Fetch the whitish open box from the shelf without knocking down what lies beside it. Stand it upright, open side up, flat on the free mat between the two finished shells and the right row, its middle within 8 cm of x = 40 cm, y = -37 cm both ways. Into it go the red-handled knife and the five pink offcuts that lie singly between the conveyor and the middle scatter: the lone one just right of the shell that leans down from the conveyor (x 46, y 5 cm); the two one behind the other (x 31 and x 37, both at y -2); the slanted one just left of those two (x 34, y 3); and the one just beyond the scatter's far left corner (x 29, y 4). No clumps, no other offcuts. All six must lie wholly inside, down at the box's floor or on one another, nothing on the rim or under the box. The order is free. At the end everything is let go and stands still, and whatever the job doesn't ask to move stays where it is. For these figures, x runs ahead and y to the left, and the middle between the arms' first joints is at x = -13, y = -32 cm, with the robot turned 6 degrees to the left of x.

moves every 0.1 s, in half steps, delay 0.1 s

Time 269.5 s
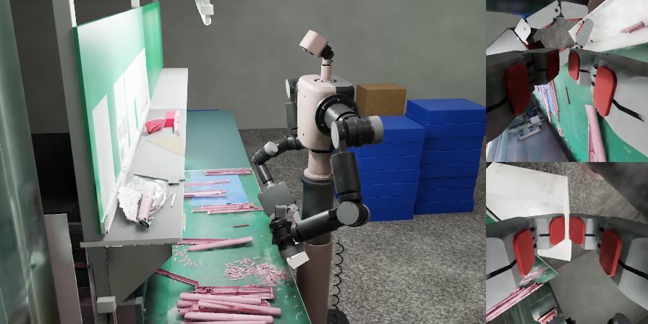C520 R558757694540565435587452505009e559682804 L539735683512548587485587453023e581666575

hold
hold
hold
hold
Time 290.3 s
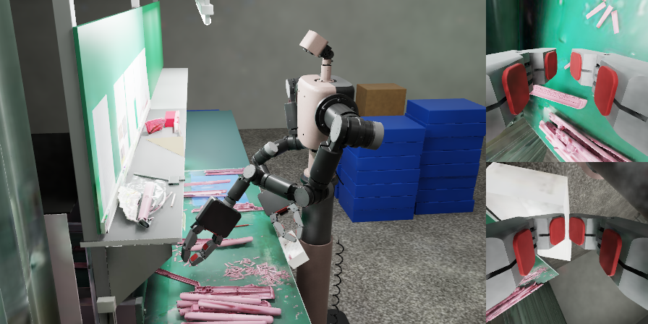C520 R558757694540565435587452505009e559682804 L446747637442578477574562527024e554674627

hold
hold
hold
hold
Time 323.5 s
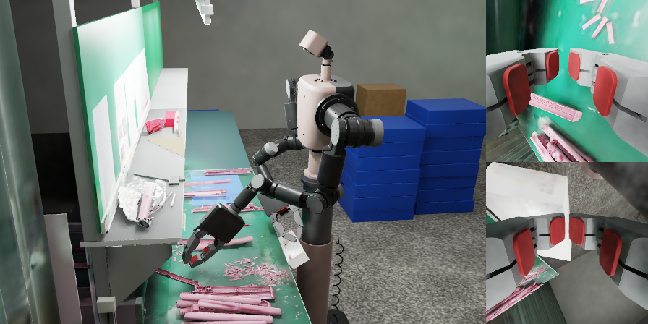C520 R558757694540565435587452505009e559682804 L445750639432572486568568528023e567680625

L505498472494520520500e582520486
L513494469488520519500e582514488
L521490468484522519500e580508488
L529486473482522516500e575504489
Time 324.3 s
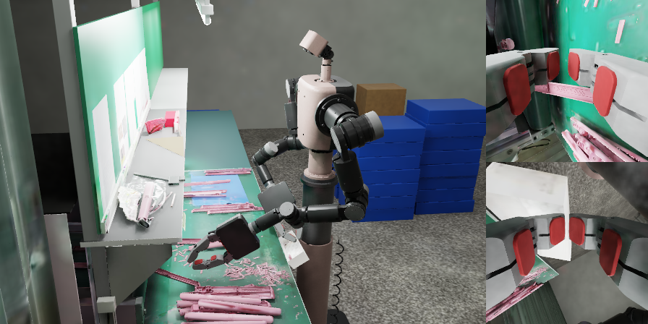C520 R558757694540565435587452505009e559682804 L450745631415552500552585496021e597684621

L509500495e510498499
hold
hold
hold
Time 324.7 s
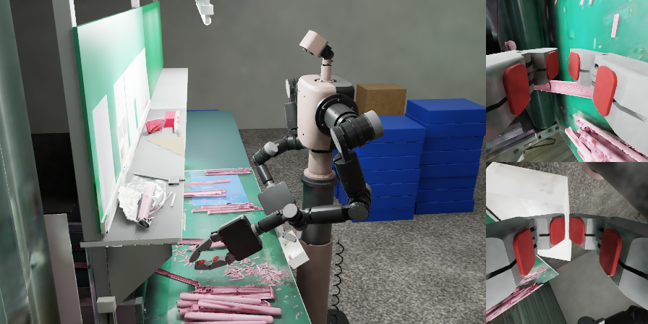C520 R558757694540565435587452505009e559682804 L452744630414551501550586490021e600683620

hold
hold
hold
hold
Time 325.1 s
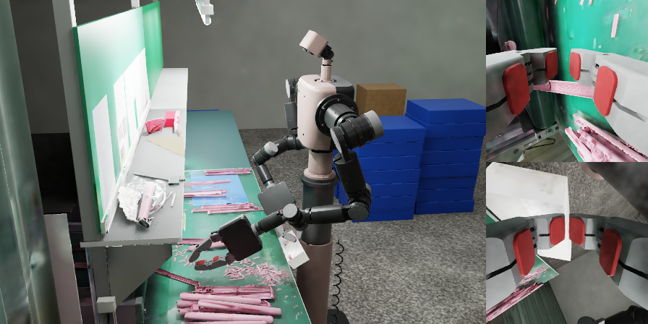C520 R558757694540565435587452505009e559682804 L452744630414551501550586490023e600683620

hold
hold
hold
hold
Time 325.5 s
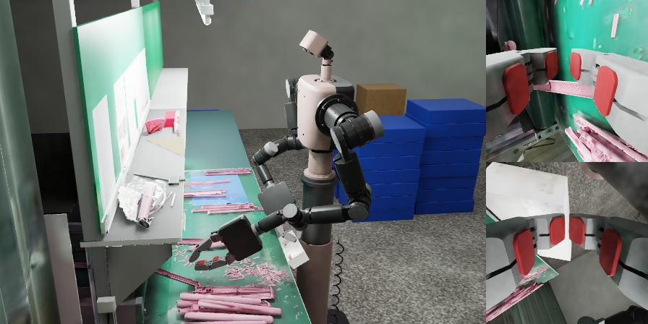C520 R558757694540565435587452505009e559682804 L452744630414551501550586490024e600683620

hold
hold
hold
hold
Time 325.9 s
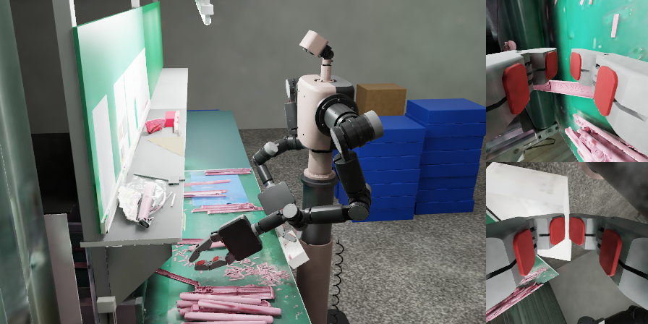C520 R558757694540565435587452505009e559682804 L452744630414551501550586490024e600683620

hold
hold
hold
hold
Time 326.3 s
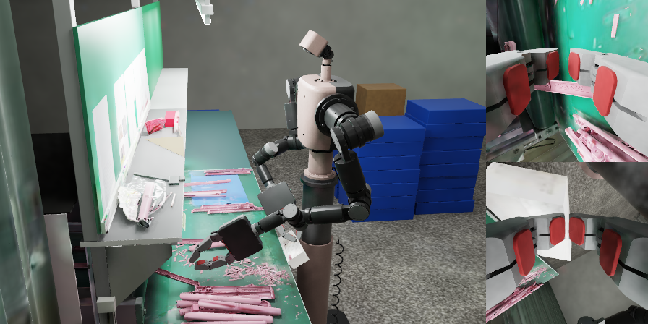C520 R558757694540565435587452505009e559682804 L452744630414551501550586490023e600683620

hold
hold
hold
hold
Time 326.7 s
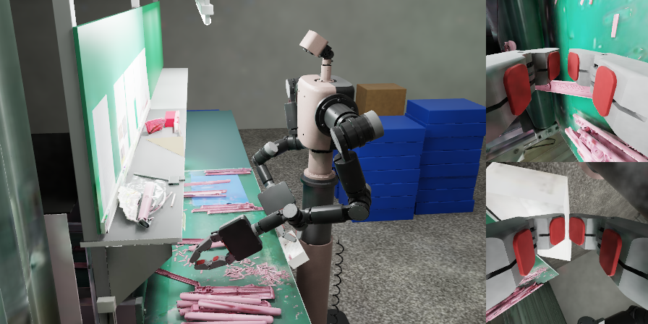C520 R558757694540565435587452505009e559682804 L452744630414551501550586490022e600683620

hold
hold
hold
hold
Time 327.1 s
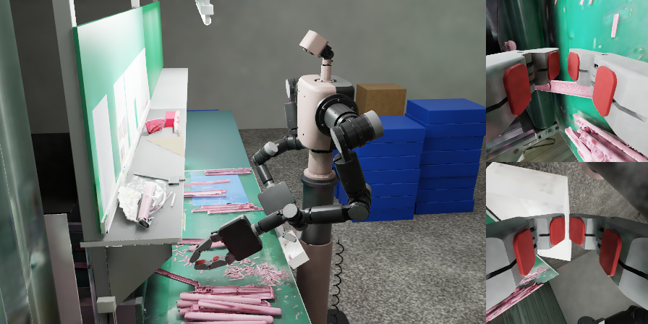C520 R558757694540565435587452505009e559682804 L452744630414551501550586490021e600683620

hold
hold
hold
hold
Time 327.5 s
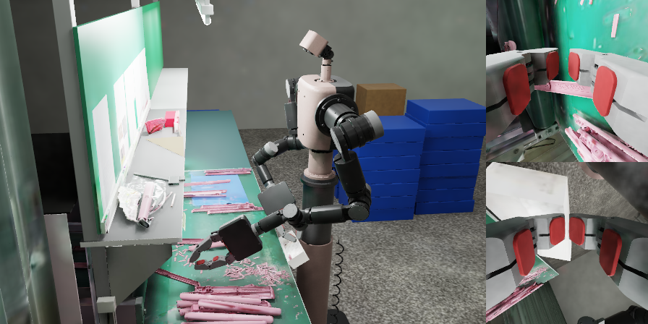C520 R558757694540565435587452505009e559682804 L452744630414551501550586490021e600683620

hold
hold
hold
hold
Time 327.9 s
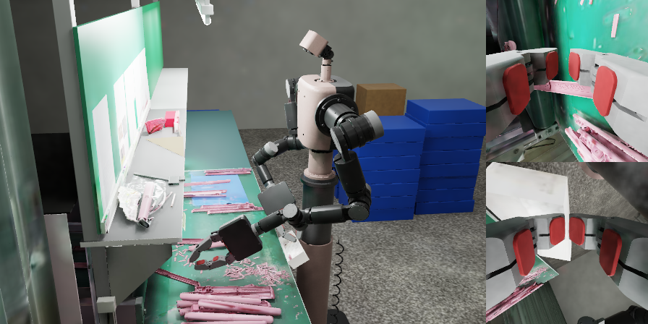C520 R558757694540565435587452505009e559682804 L452744630414551501550586490023e600683620

hold
hold
hold
hold
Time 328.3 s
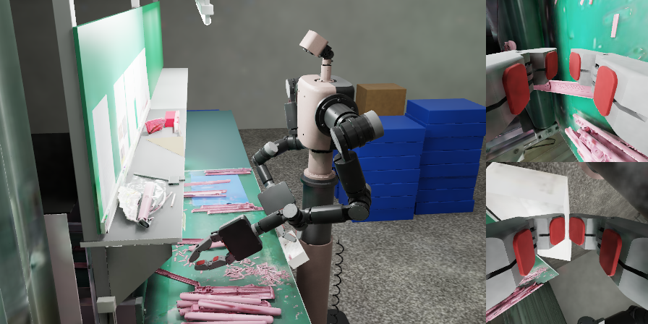C520 R558757694540565435587452505009e559682804 L452744630414551501550586490024e600683620

hold
hold
hold
hold
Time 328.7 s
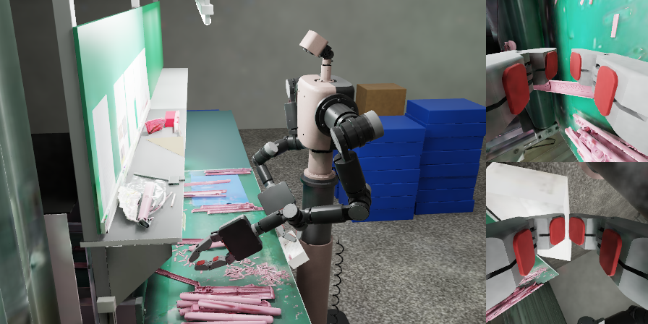C520 R558757694540565435587452505009e559682804 L452744630414551501550586490024e600683620

hold
hold
hold
hold
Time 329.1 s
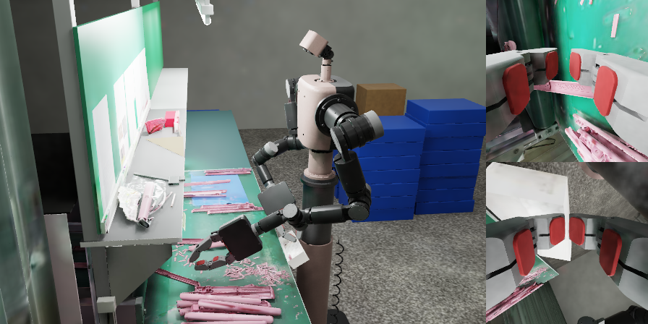C520 R558757694540565435587452505009e559682804 L452744630414551501550586490024e600683620

hold
hold
hold
hold
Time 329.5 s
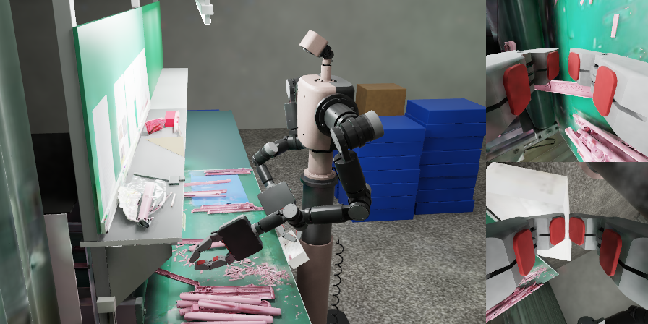C520 R558757694540565435587452505009e559682804 L452744630414551501550586490023e600683620

hold
hold
hold
hold
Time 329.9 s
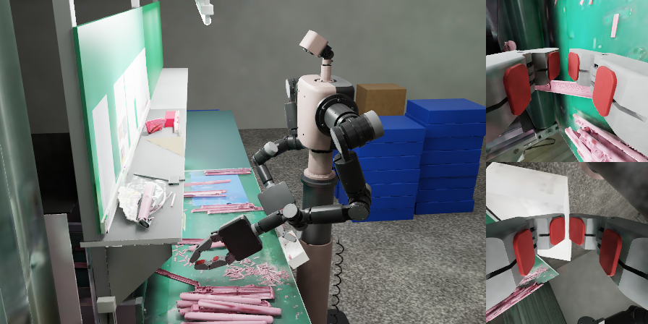C520 R558757694540565435587452505009e559682804 L452744630414551501550586490022e600683620

hold
hold
hold
hold
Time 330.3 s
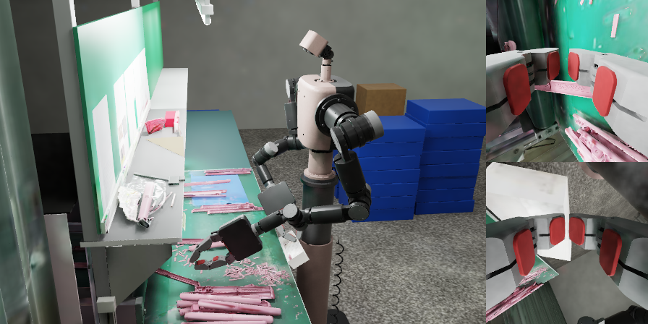C520 R558757694540565435587452505009e559682804 L452744630414551501550586490021e600683620

hold
hold
hold
hold
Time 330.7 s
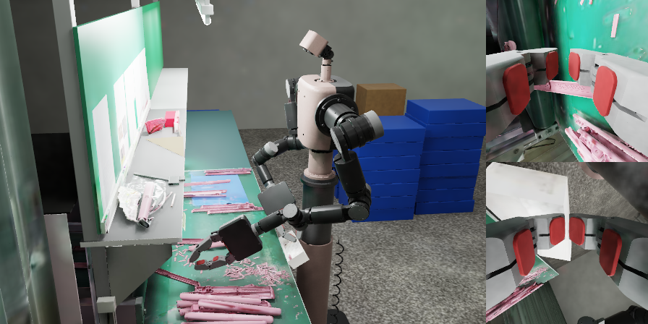C520 R558757694540565435587452505009e559682804 L452744630414551501550586490023e600683620

hold
hold
hold
hold
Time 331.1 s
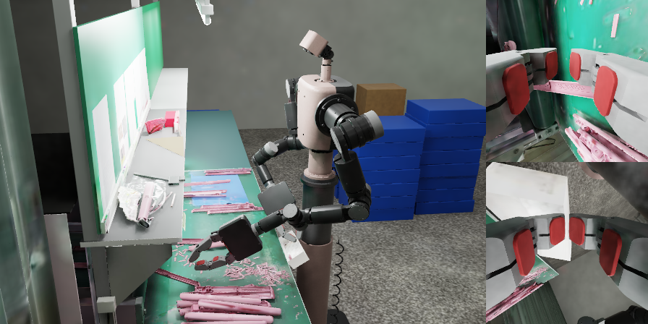C520 R558757694540565435587452505009e559682804 L452744630414551501550586490023e600683620

hold
hold
hold
hold
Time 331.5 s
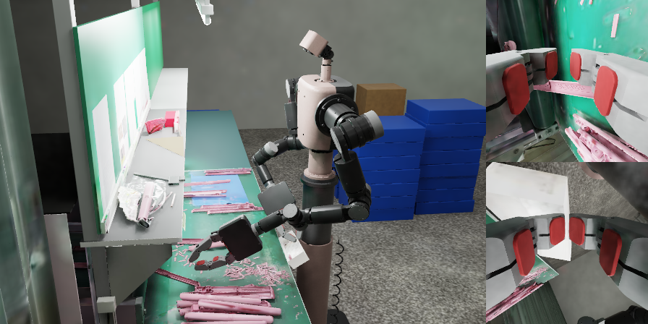C520 R558757694540565435587452505009e559682804 L452744630414551501550586490024e600683620

hold
hold
hold
hold
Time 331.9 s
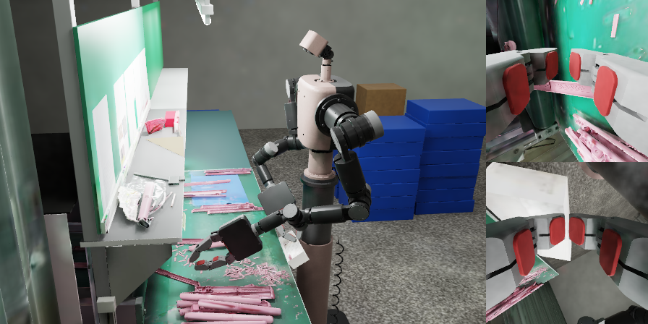C520 R558757694540565435587452505009e559682804 L452744630414551501550586490024e600683620

hold
hold
hold
hold
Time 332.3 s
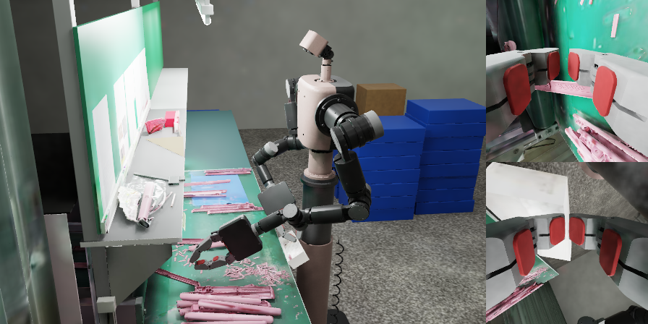C520 R558757694540565435587452505009e559682804 L452744630414551501550586490020e600683620

hold
L500510504500506500500
L499518506500510500500
L500520504500510500500
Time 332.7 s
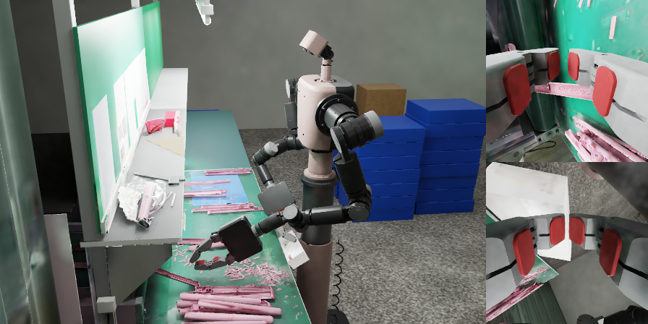C520 R558757694540565435587452505009e559682804 L452746631414551503550586489021e600683618

L500518504500510498500
L500516502500508498500
L500510504
L500510502500504500500
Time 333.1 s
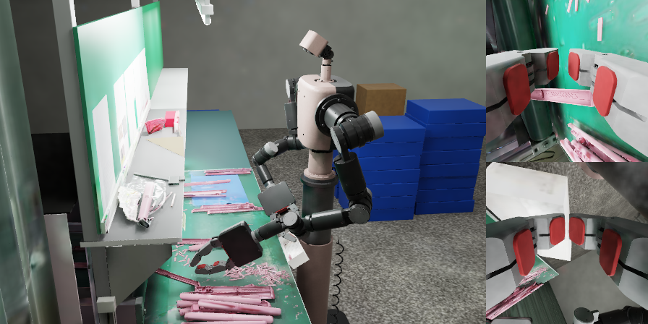C520 R558757694540565435587452505009e559682804 L453749632415552509550585486021e599683613

L500510502500506500500
L500510502500506500500
L498510502500506500500
L498510500
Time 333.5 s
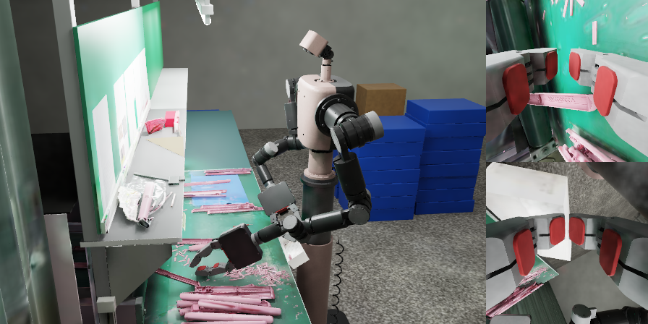C520 R558757694540565435587452505009e559682804 L453751633415551512549585484023e598683612

L500508500498504498500
L500508502e493498485
L499506506500504500500
L500504500
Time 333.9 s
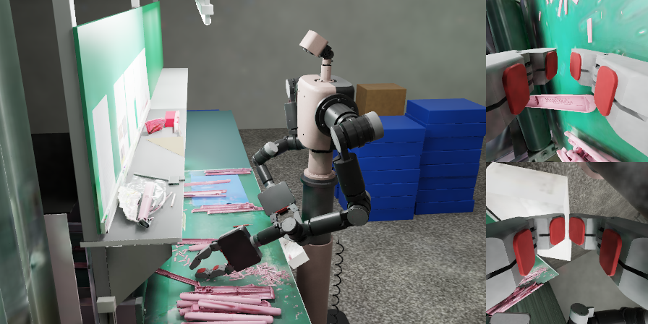C520 R558757694540565435587452505009e559682804 L452753632416552514550585482024e597683610

L500506498
L500506502
hold
L500504500
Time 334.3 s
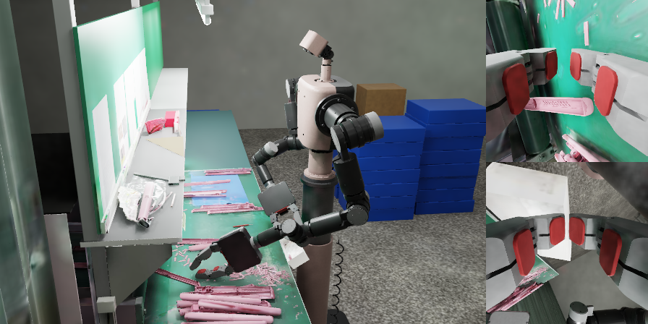C520 R558757694540565435587452505009e559682804 L453755633416552516550585482024e596683611

L500504500
L500504500
L500504502
hold
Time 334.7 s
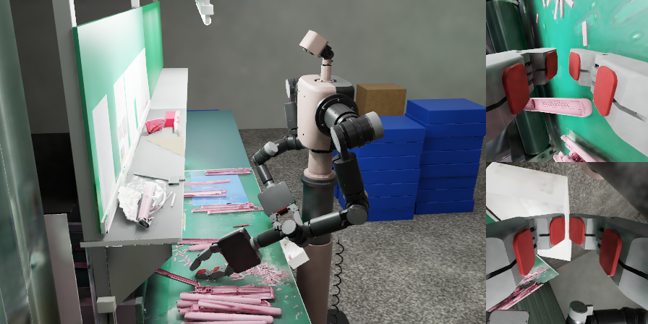C520 R558757694540565435587452505009e559682804 L453756633416552516550585482023e596683612

L500504500
L502506500
L500504500
L500504502
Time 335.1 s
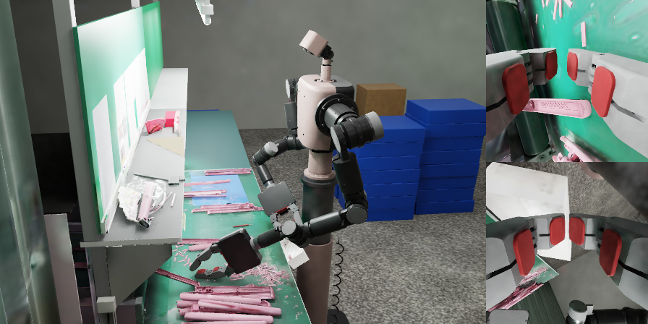C520 R558757694540565435587452505009e559682804 L453756633416552516549585482022e596683614

L502504502
L500502500
hold
hold
